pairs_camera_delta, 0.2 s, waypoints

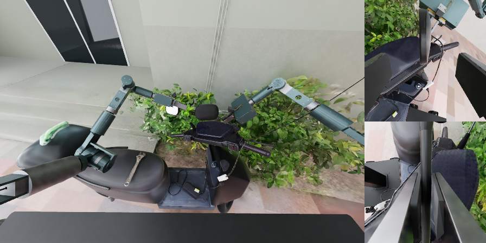R 249 -6 667, -57 55 61, 13 -67 73, 8. L 7 -82 629, 94 30 18, 11 23 -97, 62. Base. Camera 1624, 1 -72 -70

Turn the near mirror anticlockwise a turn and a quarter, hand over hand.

R: position x=+0 y=+0 z=+0 rotation rx=-0.1 ry=+0.0 rz=+0.0 grip=-8 | L: position x=+8 y=+1 z=+2 rotation rx=+0.0 ry=-0.1 rz=-0.2 grip=+1
